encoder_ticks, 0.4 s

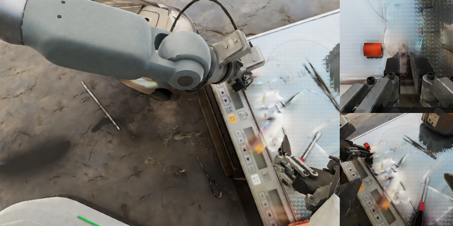R joints -42 -16 -41 141 84 10 33, 352 -320 382, 75 6 -66, 9 -100 0, 101. L joints -3 -81 76 -74 -90 24 -23, 517 -197 205, 39 -47 -79, -77 -64 1, 14. Camera 217 -133 864, 20 15 -97, 36 -93 -7
1565,1870,1585,3647,3006,2157,2422,101,2016,1128,2910,1206,1030,2321,1784,14

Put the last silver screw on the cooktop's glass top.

1565,1870,1585,3647,3006,2157,2422,101,1999,1140,2898,1171,1007,2339,1759,15
